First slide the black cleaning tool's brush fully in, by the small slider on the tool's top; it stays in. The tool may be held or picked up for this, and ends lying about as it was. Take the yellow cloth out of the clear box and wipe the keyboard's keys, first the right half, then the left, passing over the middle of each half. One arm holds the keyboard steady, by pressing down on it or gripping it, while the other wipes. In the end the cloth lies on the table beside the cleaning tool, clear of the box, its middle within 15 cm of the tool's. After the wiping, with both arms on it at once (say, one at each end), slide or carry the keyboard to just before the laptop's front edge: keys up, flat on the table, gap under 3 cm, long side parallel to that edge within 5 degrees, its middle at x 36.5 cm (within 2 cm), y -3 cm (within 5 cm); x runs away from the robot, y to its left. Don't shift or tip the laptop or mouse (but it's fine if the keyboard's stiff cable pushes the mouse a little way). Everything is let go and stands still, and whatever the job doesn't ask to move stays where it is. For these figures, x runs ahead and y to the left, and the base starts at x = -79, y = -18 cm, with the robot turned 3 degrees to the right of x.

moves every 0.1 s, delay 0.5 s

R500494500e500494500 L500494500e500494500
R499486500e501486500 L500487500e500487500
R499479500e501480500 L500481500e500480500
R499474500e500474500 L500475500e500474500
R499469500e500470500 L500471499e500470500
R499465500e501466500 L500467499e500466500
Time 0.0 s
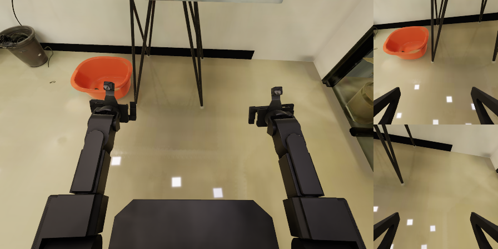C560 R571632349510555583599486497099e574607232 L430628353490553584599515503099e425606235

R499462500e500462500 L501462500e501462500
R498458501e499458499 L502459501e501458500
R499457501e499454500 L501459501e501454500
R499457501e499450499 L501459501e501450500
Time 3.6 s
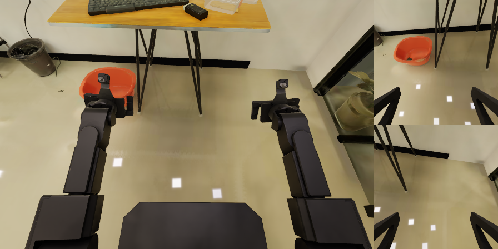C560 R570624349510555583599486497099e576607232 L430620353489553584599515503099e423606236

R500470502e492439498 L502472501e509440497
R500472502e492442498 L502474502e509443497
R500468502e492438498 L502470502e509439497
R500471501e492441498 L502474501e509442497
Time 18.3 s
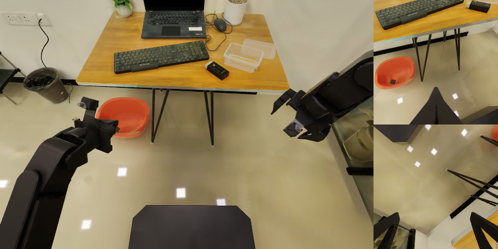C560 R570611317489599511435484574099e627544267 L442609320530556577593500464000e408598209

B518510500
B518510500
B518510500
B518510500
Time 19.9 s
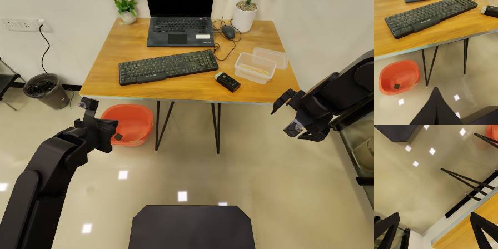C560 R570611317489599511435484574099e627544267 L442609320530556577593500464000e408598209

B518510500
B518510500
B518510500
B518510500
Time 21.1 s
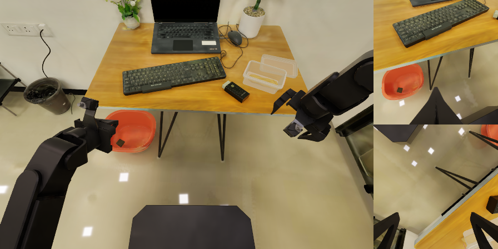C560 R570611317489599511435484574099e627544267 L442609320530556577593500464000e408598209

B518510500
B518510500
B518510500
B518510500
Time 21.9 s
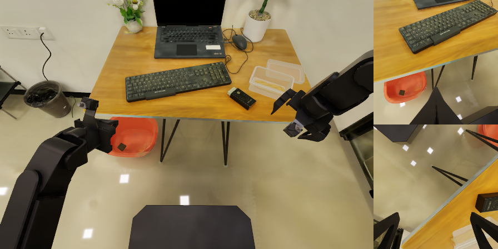C560 R570611317489599511435484574099e627544267 L442609320530556577593500464000e408598209

B518510500
B518510500
B518510500
B518510500
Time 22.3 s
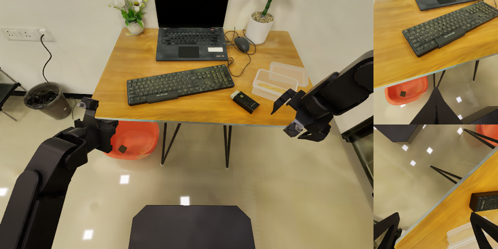C560 R570611317489599511435484574099e627544267 L442609320530556577593500464000e408598209

B518510500
B518510500
B518510500
B518510500
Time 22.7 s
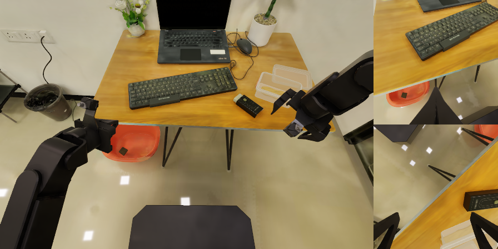C560 R570611317489599511435484574099e627544267 L442609320530556577593500464000e408598209

B518510500
B518510500
B518510500
B518510500
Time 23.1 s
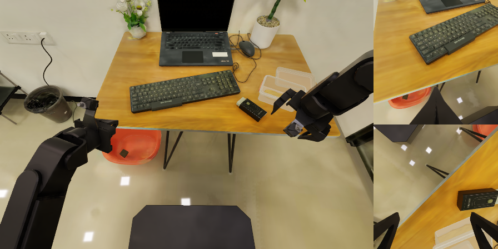C560 R570611317489599511435484574099e627544267 L442609320530556577593500464000e408598209

B518510500
B518510500
B518510500
B518510500
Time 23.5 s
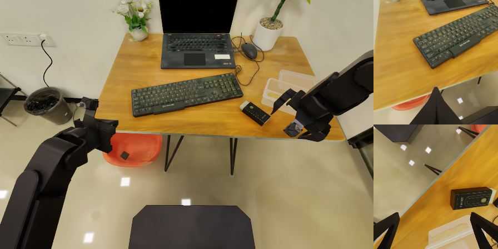C560 R570611317489599511435484574099e627544267 L442609320530556577593500464000e408598209

B518510500
B518510500
B518510500
B518510500
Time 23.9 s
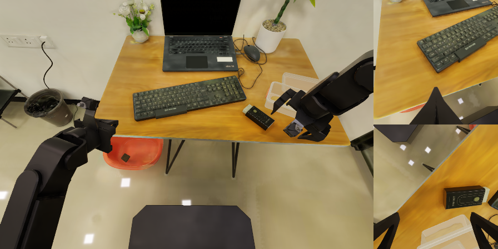C560 R570611317489599511435484574099e627544267 L442609320530556577593500464000e408598209

B518510500
B518510500
B514508500
B509506500
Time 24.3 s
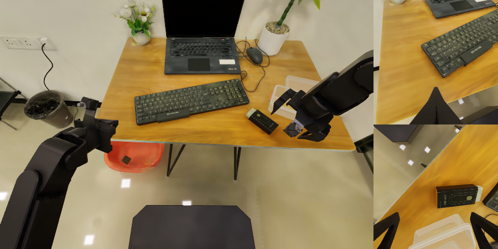C560 R570611317489599511435484574099e627544267 L442609320530556577593500464000e408598209

B505504500
hold
hold
hold
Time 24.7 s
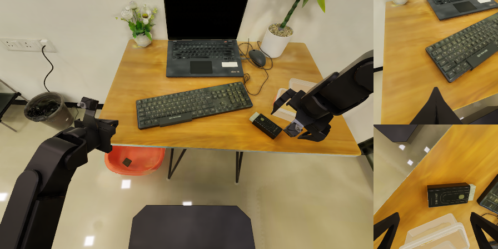C560 R570611317489599511435484574099e627544267 L442609320530556577593500464000e408598208

hold
R496512506
R493521511501499500500
R495520509
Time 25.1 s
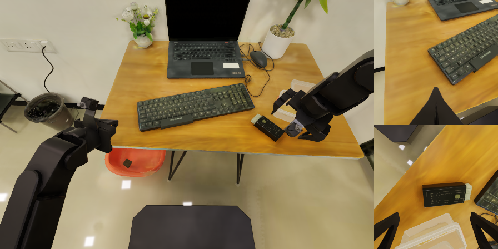C560 R570611317489599511435484574099e626545268 L442609320530556577593500464000e408598209

R494518503e494496512
R498517503e496494510
R503518499
R502516499
R501511499
R498510498
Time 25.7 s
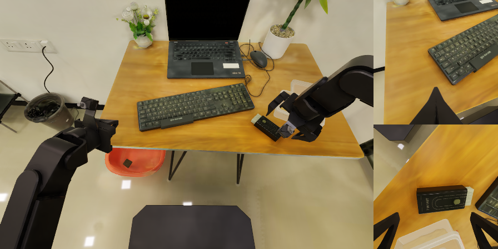C560 R568617320488598514434482573099e625545270 L442609320530556577593500464000e408598209

R498511498
R499512498e496499506
R499512497e497498506
R501509499
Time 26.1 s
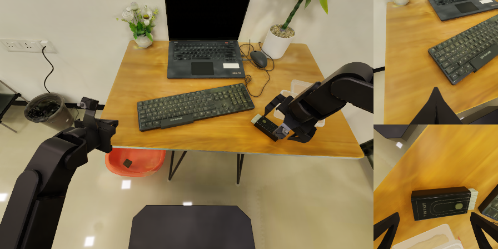C560 R569621321489598513434482573099e624544272 L442609320530556577593500464000e408598209

R501506503
R500505502
R499503502
R498502502500499500492
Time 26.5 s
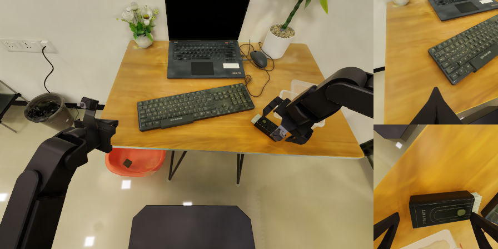C560 R569625320489599512434483573099e624544273 L442609320530556577593500464000e408598209

R498502501500499500492
R499503500500500499485
R499503500499500499486
R500502499499500500485
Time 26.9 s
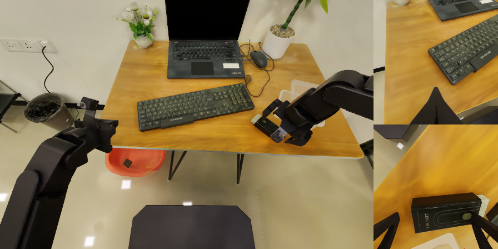C560 R569626320488599512435483574099e623544273 L442609320530556577593500464000e408598209

R502502498499500500488
R502503497499500499485
R503503497499500499485
R503503496499500499488
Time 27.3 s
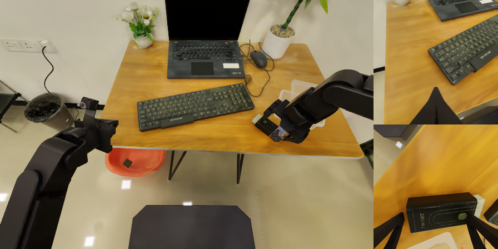C560 R569625322488598513434482573077e623544273 L442609320530556577593500464000e408598209

R503503496499500499492
R503503496499500499493
R503503496499500499494
R503503496499500499495
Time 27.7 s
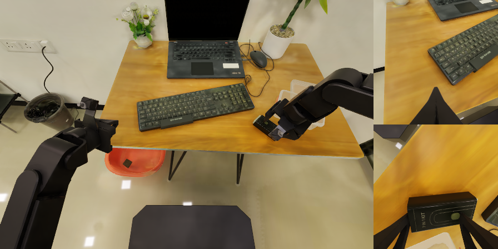C560 R568625322487598513434482573063e623544274 L442609320530556577593500464000e408598209

R503503496499500499495
R503503496499500499505
R503503496
R503503496
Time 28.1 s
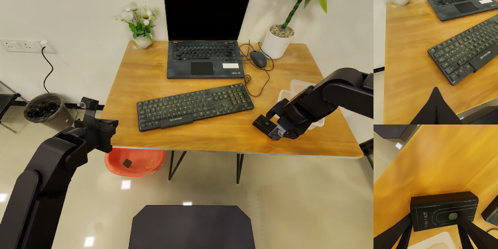C560 R568625322487598513434482573060e623544274 L442609320530556577593500464000e408598209

R502503496
R501503497
R501503497
R502503497
R502500498499500499514 L505501503
R501498499 L511503507
R500494502 L515502510
R499490505501501501496 L518503511
R499482508501501501495 L515506509
R498475510 L515506509
R500468517503503501500 L514505509500499500500
R503464521503507502500e504481503 L514504509
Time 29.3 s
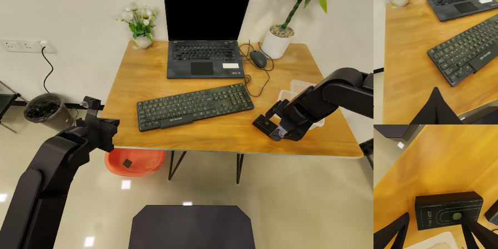C560 R569625321489599511434485573072e623543274 L446609322530555578593501463000e410600211

R511471523502517502500e504486500 L513505507
R525480525501525499500 L512505507
R532490522499529499500 L510504507
R531492520498530499500 L511504507
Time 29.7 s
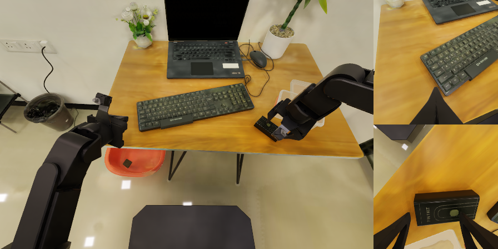C560 R570621320491599508435488575068e623542274 L450610325529555578593501464000e413602214

R532491520498529499494 L510504506
R533490521499529499494 L509504506
R533488521499529499495 L508504505
R532488520499529498500 L508503505
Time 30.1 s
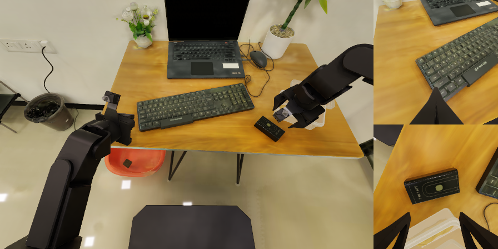C560 R574614326493599508458490590068e624539275 L454611327530555578593501464000e417604216

R529488519499527498500 L507503505
R527488517499524499500 L507502504
R523488516500520500500 L505503504
R520489514501516499500 L505503503
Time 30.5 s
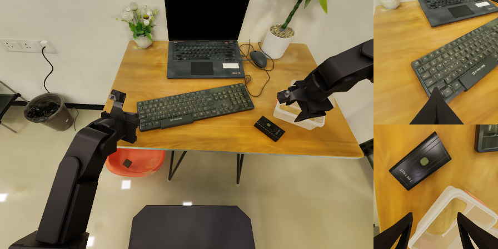C560 R586613332497600503503497600061e625538274 L457612328530555578593501464000e419605218

R514490511501511500500 L504502503
R509489509502507500500 L504501503
R506489508502505500500 L503501503
R503489507502502501500 L503502502
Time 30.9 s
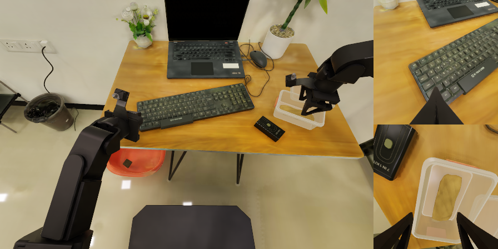C560 R594612336500600499532501595061e625536274 L458612329530555578593501464000e420605219

R503490507503502501500 L503502502
R502490507503502501500 L503502501
R502490506 L502501501
R502490506
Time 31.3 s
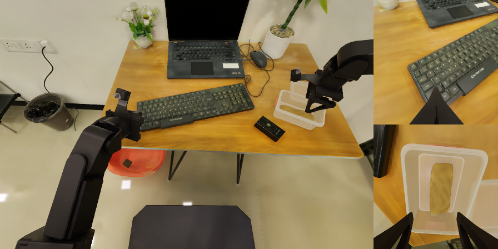C560 R596612337500600498539501592061e625536274 L458612330530555578593501464000e420605220

R502491505
R500494504
R499496502
R498498501
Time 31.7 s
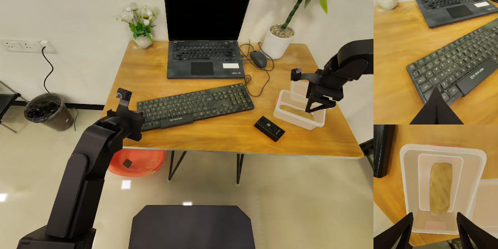C560 R597612337500600499540501592061e625536274 L459613330530555578593500464000e421606220

R499499501
hold
hold
R499510499500501500495
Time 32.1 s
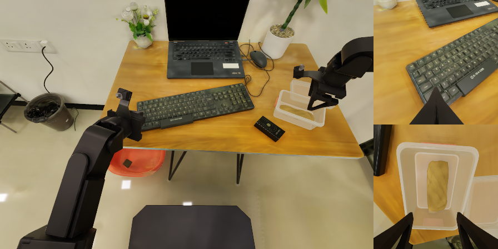C560 R598610338500600500541500591061e625535274 L459613330530555578593501464000e421606220

R498521498500503500495
R498531495
R498535493
R497524497
R494520498
R495521499
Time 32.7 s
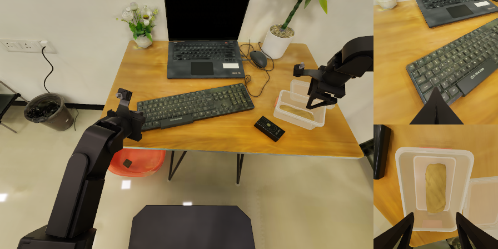C560 R597612339499600503543498590056e625536274 L459613330530555578593501464000e421606220

R496523496
R496520497
R497516498
R497515499
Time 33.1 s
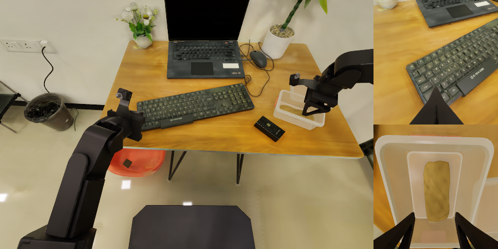C560 R598619338499600503544498590056e624539274 L459613330530555578593501464000e421606220

R496516498
R496516498
R496516497
R497516497
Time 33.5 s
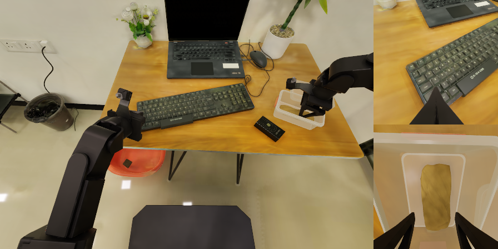C560 R598624339499600503545498589056e623541275 L459613330530555578593501464000e421606220

R497513496
R497511495
R496509496
R496509496
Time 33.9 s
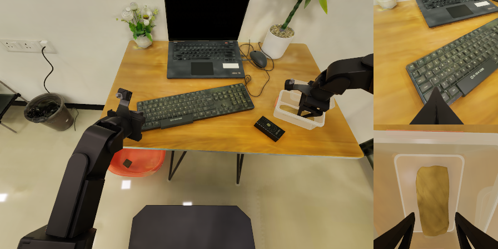C560 R599627340499600503545498589056e622542276 L459613330530555578593501464000e421606220

R496509496
R496507497
R498503498
R499502499
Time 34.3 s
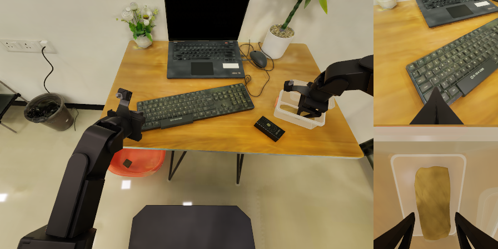C560 R599628340499600503545498589056e621543276 L459613330530555578593501464000e421606220

R499502499
R499502499
R499502499
hold
